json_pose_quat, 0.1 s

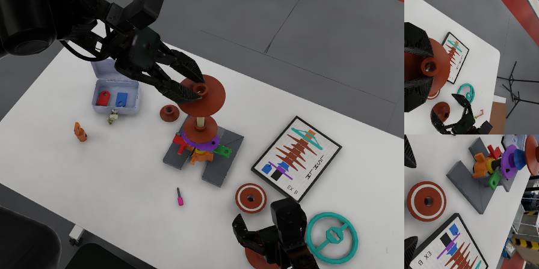R 455 -197 60, 54 54 -64, 70 -71 0, 95. L 522 1 320, 25 -73 -64, -95 -32 -1, 30. Camera 157 -213 954, 40 22 -89, 49 -87 0
{"right": {"position": [0.455, -0.197, 0.060], "rotation": [0.162, -0.838, -0.345, -0.390], "gripper": 0.095}, "left": {"position": [0.522, 0.001, 0.320], "rotation": [0.244, 0.733, -0.531, 0.348], "gripper": 0.030}}

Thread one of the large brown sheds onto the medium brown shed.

{"left": {"position": [0.522, 0.001, 0.313], "rotation": [0.243, 0.733, -0.531, 0.348], "gripper": 0.017}}
